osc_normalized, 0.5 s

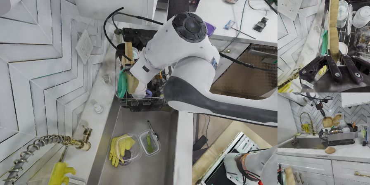R 645 214 284, 45 5 -89, -44 -85 -28, 24. Camera 379 423 765, 35 -29 -89, -65 -76 0

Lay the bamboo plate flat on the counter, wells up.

[-0.282, -0.059, 0.116, 0.018, 0.039, 0.016, 1.00]
